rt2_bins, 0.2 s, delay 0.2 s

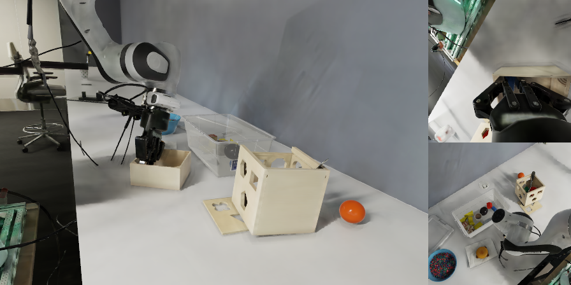R 380 88 29, -26 -29 -92, 62 68 -39, 27. Camera 208 -636 356, 44 85 -31, 90 -44 5

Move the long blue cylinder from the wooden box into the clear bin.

0 139 139 162 128 128 129 255
